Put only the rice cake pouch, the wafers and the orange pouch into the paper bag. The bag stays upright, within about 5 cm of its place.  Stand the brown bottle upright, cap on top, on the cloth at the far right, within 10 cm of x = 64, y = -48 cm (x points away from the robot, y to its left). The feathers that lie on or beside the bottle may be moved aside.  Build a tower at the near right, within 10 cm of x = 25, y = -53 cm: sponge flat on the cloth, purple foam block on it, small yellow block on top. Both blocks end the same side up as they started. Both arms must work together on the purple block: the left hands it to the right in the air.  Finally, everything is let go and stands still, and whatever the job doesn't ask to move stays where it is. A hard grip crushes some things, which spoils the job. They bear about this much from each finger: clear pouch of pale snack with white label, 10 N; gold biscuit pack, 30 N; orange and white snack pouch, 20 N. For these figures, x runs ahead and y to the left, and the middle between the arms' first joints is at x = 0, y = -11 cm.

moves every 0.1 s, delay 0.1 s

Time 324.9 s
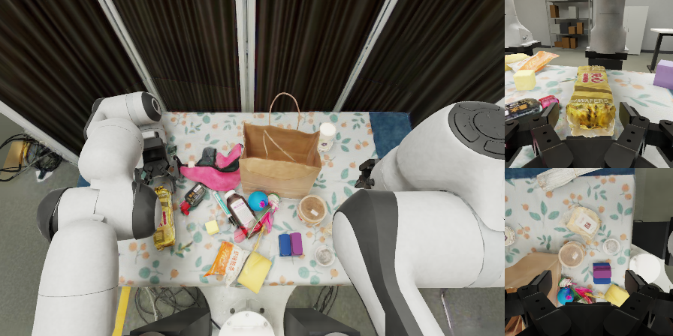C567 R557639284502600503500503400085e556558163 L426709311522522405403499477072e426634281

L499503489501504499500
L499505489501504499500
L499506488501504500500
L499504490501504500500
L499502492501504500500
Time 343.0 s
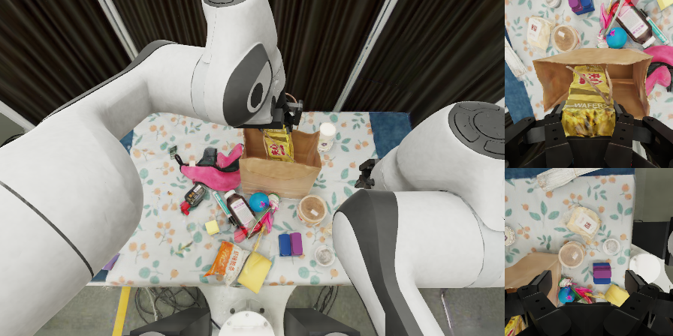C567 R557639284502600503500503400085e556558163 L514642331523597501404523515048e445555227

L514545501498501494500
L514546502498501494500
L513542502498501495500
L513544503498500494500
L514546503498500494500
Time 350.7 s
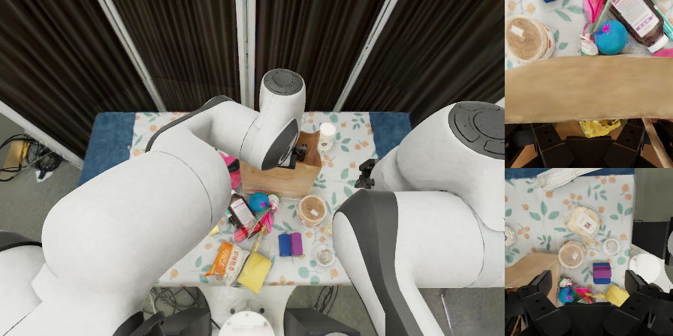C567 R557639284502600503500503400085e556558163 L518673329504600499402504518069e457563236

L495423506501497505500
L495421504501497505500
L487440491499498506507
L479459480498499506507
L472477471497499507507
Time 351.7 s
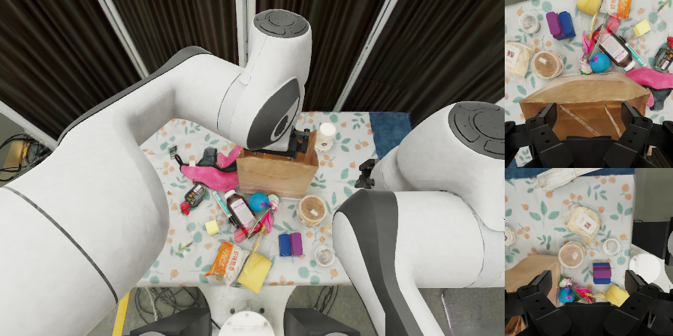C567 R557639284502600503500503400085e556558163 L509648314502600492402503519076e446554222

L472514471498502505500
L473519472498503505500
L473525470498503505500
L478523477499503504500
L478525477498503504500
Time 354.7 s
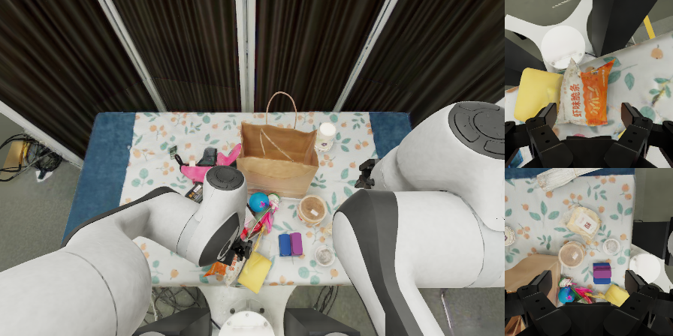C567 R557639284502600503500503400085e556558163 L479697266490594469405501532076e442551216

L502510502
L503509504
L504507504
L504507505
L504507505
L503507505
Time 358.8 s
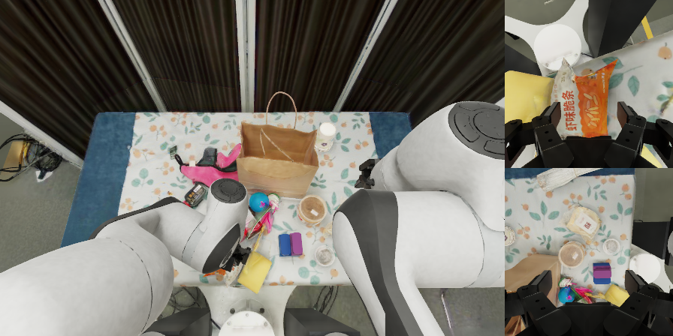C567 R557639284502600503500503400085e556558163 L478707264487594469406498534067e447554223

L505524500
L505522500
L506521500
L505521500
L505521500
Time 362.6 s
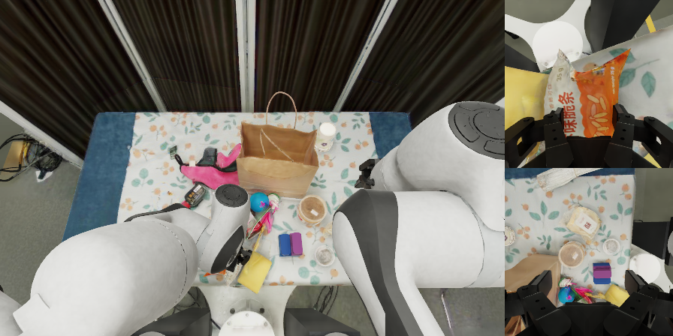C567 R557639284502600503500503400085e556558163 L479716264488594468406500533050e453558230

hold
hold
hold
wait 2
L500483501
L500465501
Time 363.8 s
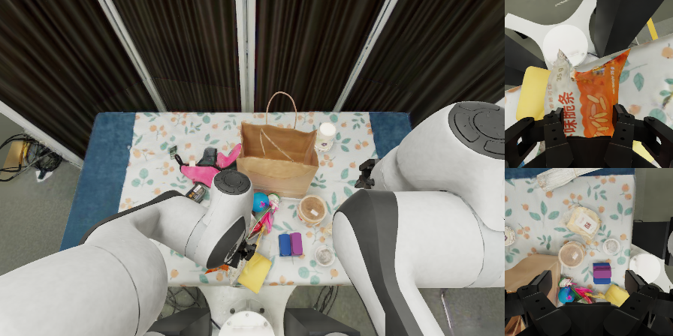C567 R557639284502600503500503400085e556558163 L485694268492595470405501530050e443552217

L524434547508497500500
L525437548508497501500
L525439549508497501500
L526441551508497501500
L526441552509497501500
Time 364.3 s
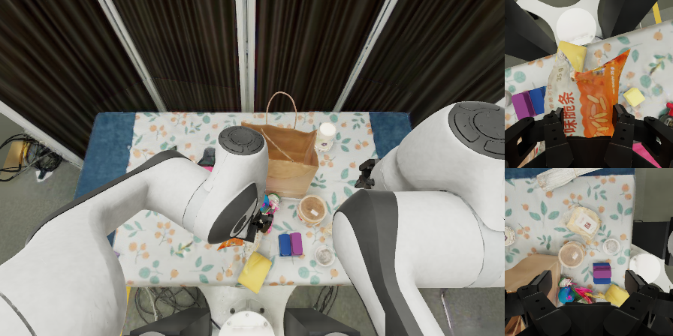C567 R557639284502600503500503400085e556558163 L495668283497598479403502525050e437550209

L527443555509497501500
L528445558510496501500
L529451563509496502500
L530459569508497503500
L527478571506497503500
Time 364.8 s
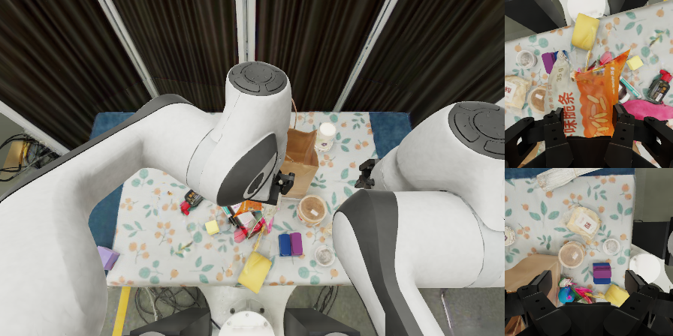C567 R557639284502600503500503400085e556558163 L506644299502600492402504520050e439550211

L524496570504498504500
L519509566503498504500
L513514559502498505500
L508514553502498504500
L505512546503498504500
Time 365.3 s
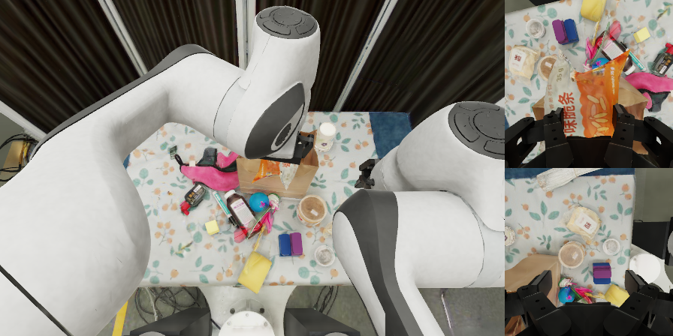C567 R557639284502600503500503400085e556558163 L514641317503600496402503517050e446553221

L503509541503498504500
L501508536503499504500
L501508533502499503500
L500509531502499503500
L499510530502499503500
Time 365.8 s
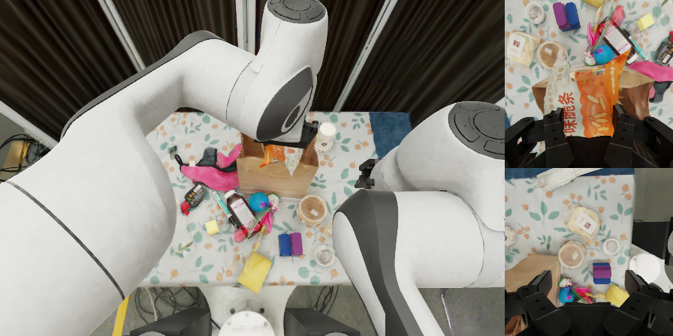C567 R557639284502600503500503400085e556558163 L516641323503600498401503516050e449556226

L499510529502499503500
L499510529502499503500
L498510527502499503500
L497510525502500503500
L497510522502500503500
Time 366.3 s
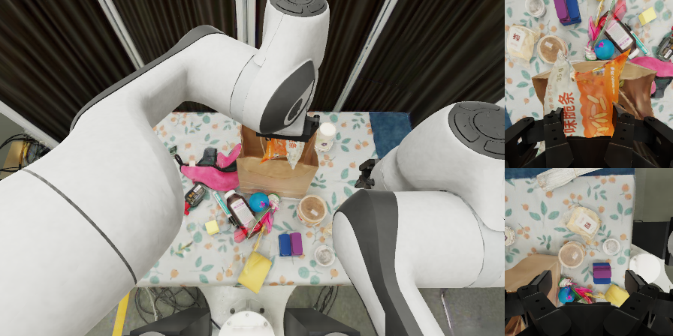C567 R557639284502600503500503400085e556558163 L517641326503600499401503516050e450556228

L496510521501500503500
L496510520501500503500
L496510520501500503500
L497509518501500503500
L499507513
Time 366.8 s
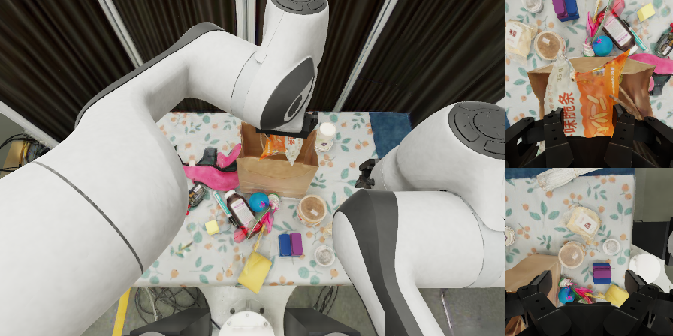C567 R557639284502600503500503400085e556558163 L516643329501600500401501515050e451558230

L501504506
hold
L500497497
L499496495
L499497495
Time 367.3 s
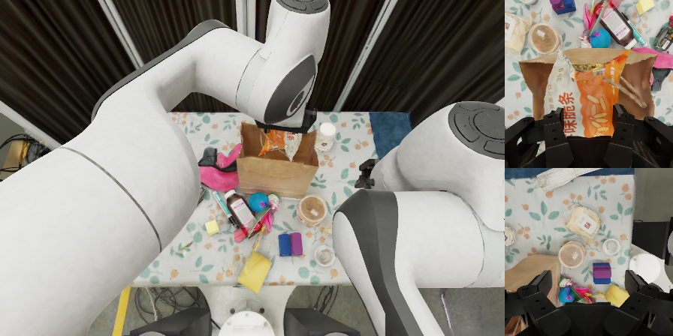C567 R557639284502600503500503400085e556558163 L516645332500600500401500515050e453559232

L498497495
L498498496
L497498496
L497498497
L498499497
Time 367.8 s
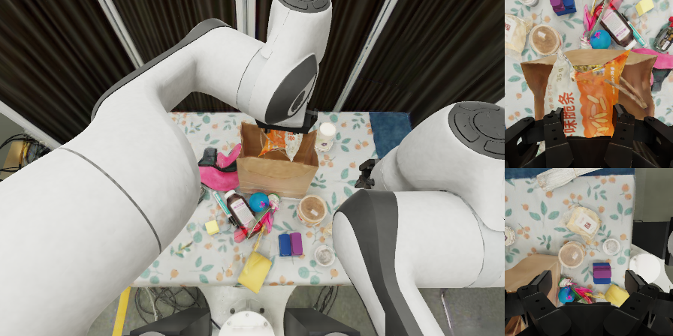C567 R557639284502600503500503400085e556558163 L517644332500600500401500516050e453559232

L498500497
L498501497
L498502498
L499502499
hold
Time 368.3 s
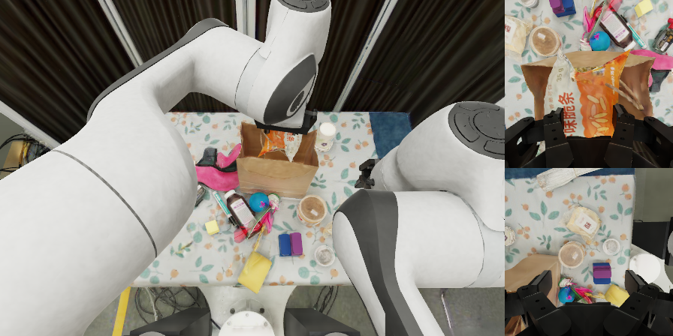C567 R557639284502600503500503400085e556558163 L516644331500600499401500516050e453559232

hold
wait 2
L501514502
L502529502
L501543502
L502552502
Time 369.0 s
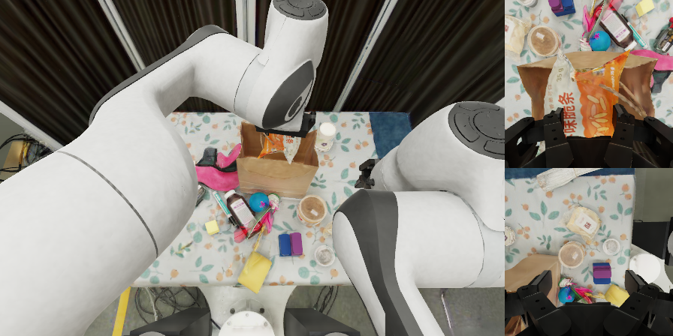C567 R557639284502600503500503400085e556558163 L515650330500600500401500516050e453559232

L502556503
L503556505
L504556506
L504555507
L504548507
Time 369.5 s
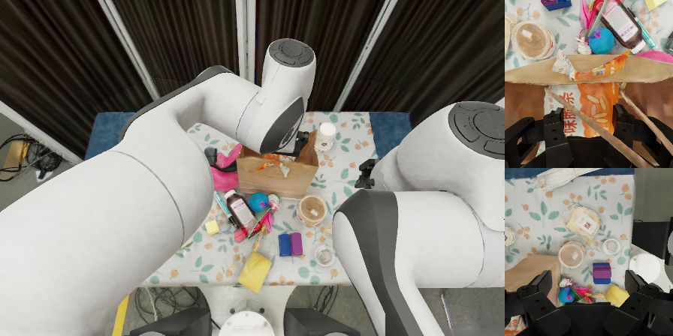C567 R557639284502600503500503400085e556558163 L515668330500600500401500516050e455561235

L504548507
L504546507
L504544506
L504535506
L505531506
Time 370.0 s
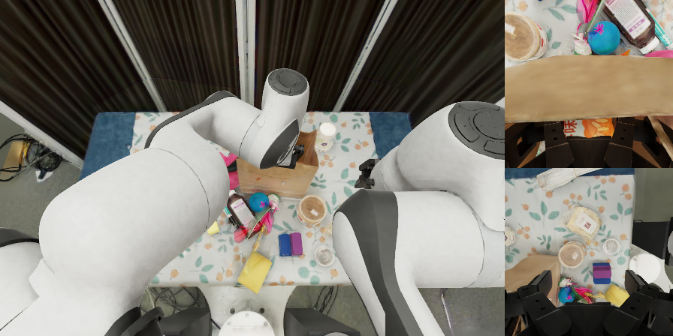C567 R557639284502600503500503400085e556558163 L515683329499600500401499516050e458565240

L505526507
L505524507
L504522507
L504520506
L504519506
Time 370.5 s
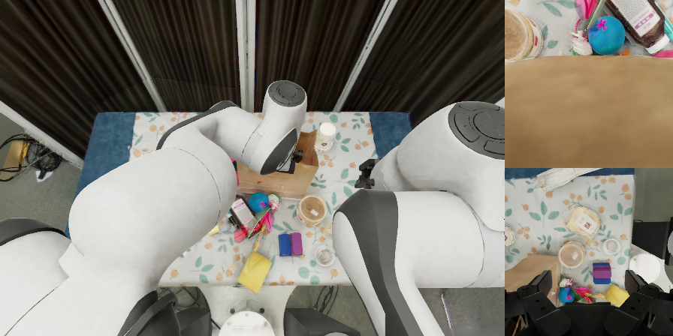C567 R557639284502600503500503400085e556558163 L515689330499600500401499516050e460567242

L504518506
L504518506
L504518506
L504516506
L503513506
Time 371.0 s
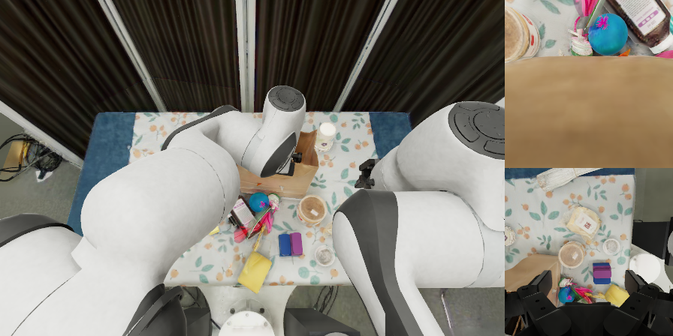C567 R557639284502600503500503400085e556558163 L515692330499600500401499516050e461569243

L503510506
L504509506
L504508506
L504508506
L504508506
L504506505
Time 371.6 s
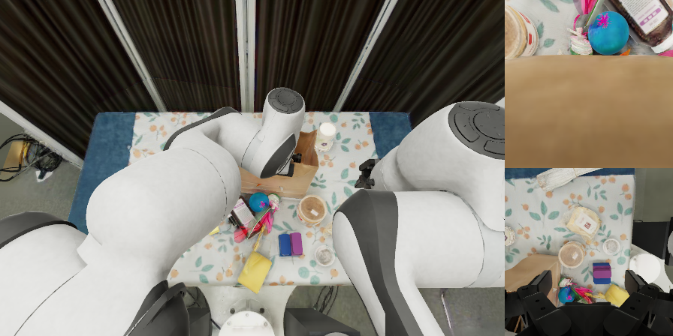C567 R557639284502600503500503400085e556558163 L515694330499600500401499516050e461569244

L504503505
L504500504
L503499502
L501498500
L499498499
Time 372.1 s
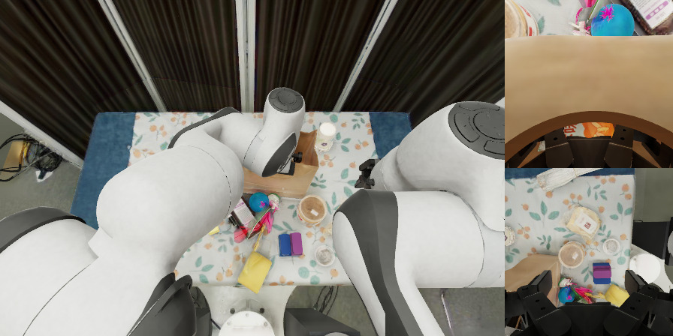C567 R557639284502600503500503400085e556558163 L516695332500600500401500515050e462571246

L499499498
L498499498
L498499498
L498499498
L498499498
L499499498
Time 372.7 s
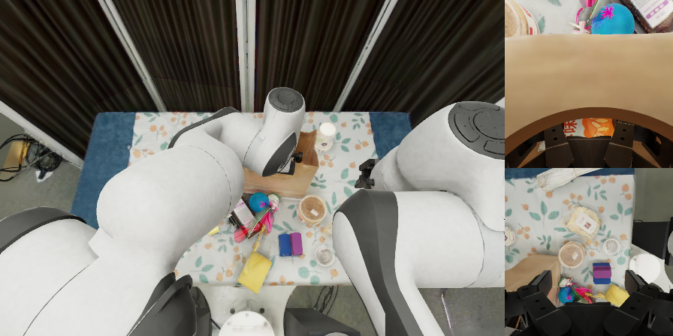C567 R557639284502600503500503400085e556558163 L516695331500600500401500516050e462571246

L499499499
hold
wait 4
L499499500501500500535
L499499499501500500535
L499499499501500500533
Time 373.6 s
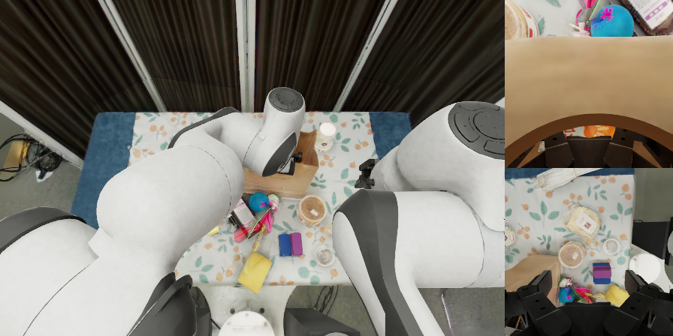C567 R557639284502600503500503400085e556558163 L516695331500600500401500516071e462571246

L499499499501500500520
L499499499501500500507
L499499499
hold
hold
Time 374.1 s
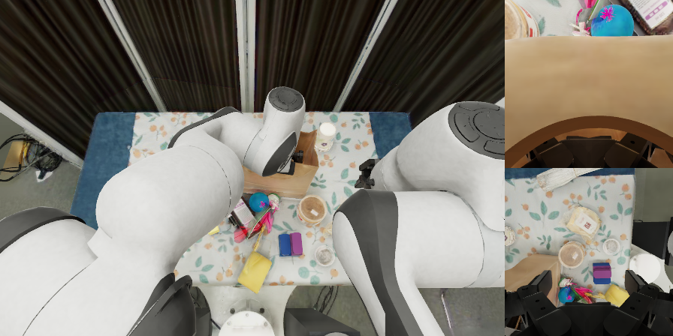C567 R557639284502600503500503400085e556558163 L516695331500600500401500516084e462571245

hold
hold
hold
hold
hold
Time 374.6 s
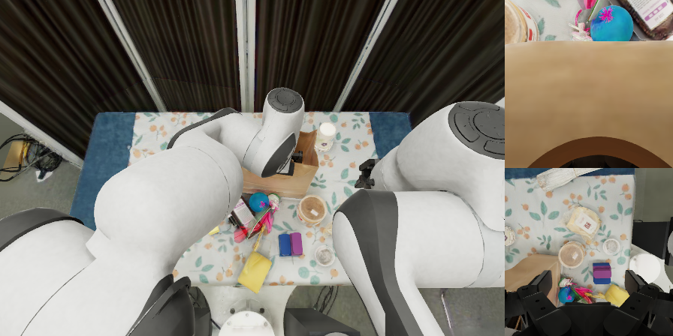C567 R557639284502600503500503400085e556558163 L516695331500600500401500516084e462570245

hold
hold
hold
R502508502498496503500 L500485501
R505516503496493506500 L500470501
R505518504496492507500 L500467501
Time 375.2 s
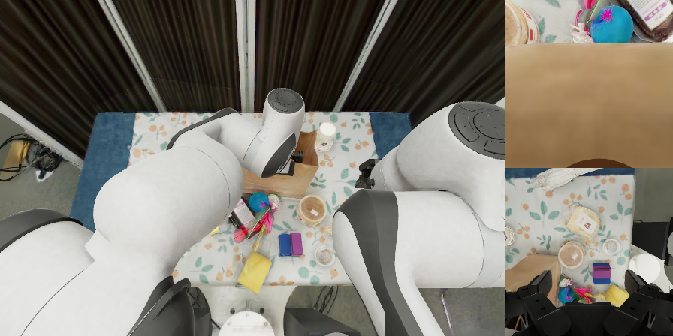C567 R557640284501600502503502400085e556557165 L516693331501600501401501516084e461569244

R506524507495489510500 L499458500
R504529510494487512500 L498455499
R503529512494487512500 L498458499
R503531514494487513500 L499456500
R504531515494487513500 L499455502
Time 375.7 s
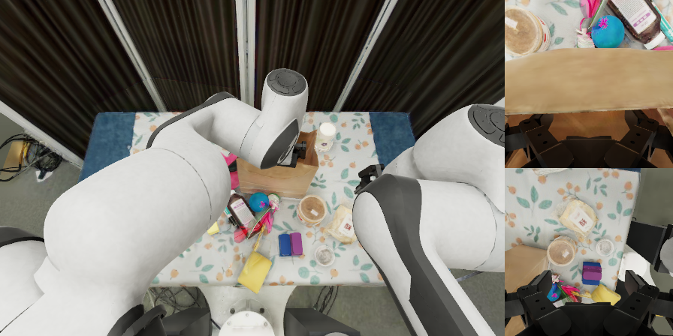C567 R561649283490599494517495402085e559554172 L516677331502600502401502516084e458564239

R504528516494487512500 L499458503498500502500
R505526517495488512500 L499456503498500503500
R505525518495488511500 L499455504
R506526518495488511500 L499453504
R504520517496490509500 L499463504
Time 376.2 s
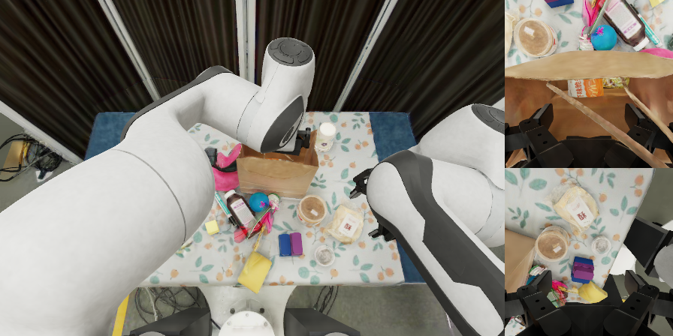C567 R563659285479596484533491406085e562551185 L516660331501600500401501516084e454560234

R505523517495489510500 L490466499499496502500
R506526517494488511500 L480468495499493502500
R507525515494488511500 L477472492499492502500
R508526514493488511500 L468480486499488502500
R508526514493488511500 L462490479499485502500
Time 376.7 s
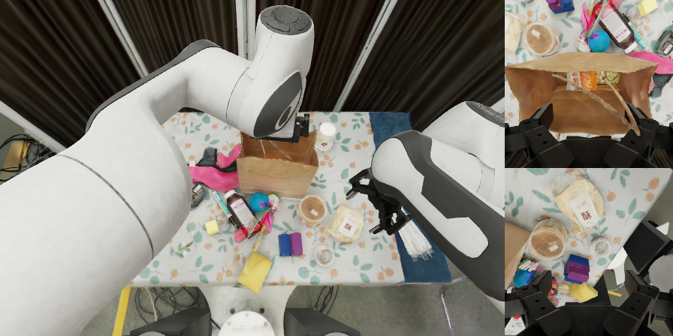C567 R565667287471592475547491412085e563550201 L511648330502600501401501510084e450557229

R508526515493488511500 L455498474499483502500
R506520514495491509500 L462501478499487502500
R507521514495490509500 L462501478500486502500
R507522513494489509500 L461500479501485501500
R508524513494488510500 L457500478501483501500
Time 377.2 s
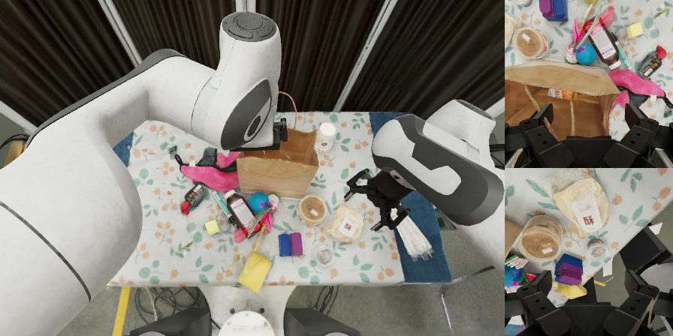C567 R567675289466587464560490420085e562551217 L498648322500600499400500492084e443553221

R507520513495491508500 L465500483501486501500
R508523514495491509500 L463500482502486501500
R509524513494490510500 L461500481502484501500
R511526513494489512500 L458501479502482501500
R513529514493488512500 L454502477501482501500
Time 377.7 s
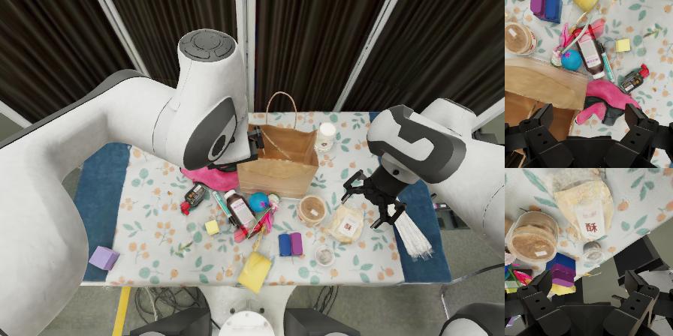C567 R569683290463581453571492430085e561556232 L485649315501600498404500474084e435550212

R513530514493488512500 L452502477502482501500
R512531515493488512500 L452503477502483501500
R508525514495491510500 L463501482502487501500
R507522514496492509500 L464502482502487501500
R506520513497493509500 L463503483502485502500
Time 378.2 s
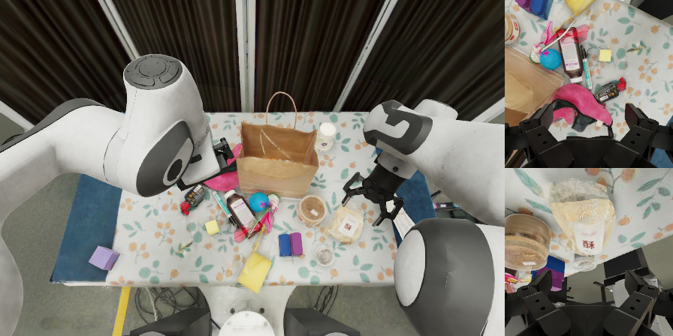C567 R573692292462572442581495441085e561564247 L470651306501600498410500457084e428549201

R506517512497493509500 L462504484502485502500
R505515511497494508500 L465504486502486502500
R504511510498496506500 L469503488502488501500
R503508509499498504500 L474501490502489502500
R502505508500499503500 L477500492502491502500
